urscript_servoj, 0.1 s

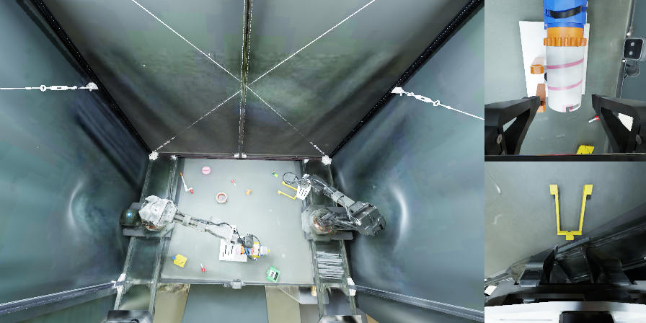R joints -59 -21 54 1 55 -32, 169 -365 89, 1 1 -100, 90 -45 0, 48. L joints -14 19 -3 -10 71 -10, -141 52 133, -17 -1 -99, -98 4 17, 63. Camera -196 16 1252, 43 -2 -90, 1 -100 3
servoj([-1.0334, -0.3630, 0.9472, 0.0206, 0.9564, -0.5579]) # right
rq_move(61) # right
servoj([-0.2400, 0.3244, -0.0491, -0.1666, 1.2334, -0.1819]) # left
rq_move(3) # left

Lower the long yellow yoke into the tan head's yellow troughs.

servoj([-1.0439, -0.3529, 0.9344, 0.0167, 0.9712, -0.5542]) # right
rq_move(65) # right
servoj([-0.2395, 0.3335, -0.0494, -0.1724, 1.2320, -0.1729]) # left
rq_move(0) # left
